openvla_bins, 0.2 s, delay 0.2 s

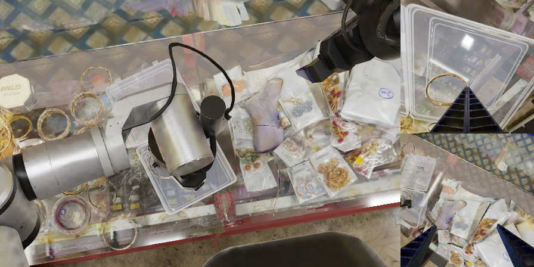R 203 -133 834, -37 1 93, 75 -58 30, 103. L -45 75 965, -1 27 96, 69 70 -19, 3. Camera 966, 0 -28 -96

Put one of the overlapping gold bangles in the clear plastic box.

128 128 128 128 128 128 255 128 128 128 129 127 127 36
